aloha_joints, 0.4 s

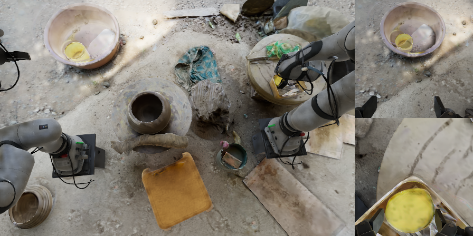R joints 29 1 -41 -172 5 173 -72, 293 -683 336, 0 1 -100, 81 -59 0, 82. L joints 9 -63 4 -162 -2 127 11, 349 671 704, 48 1 -88, 1 -100 0, 89. Camera -230 -1 1448, 30 -1 -95, -9 -100 -2
[0.152, -1.104, 0.070, -2.830, -0.032, 2.210, 0.188, 1.00, 0.504, 0.019, -0.718, -3.004, 0.092, 3.014, -1.257, 0.92]

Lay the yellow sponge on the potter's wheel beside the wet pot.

[0.152, -1.104, 0.070, -2.830, -0.032, 2.210, 0.188, 1.00, 0.500, 0.052, -0.666, -2.992, 0.243, 3.023, -1.359, 0.32]
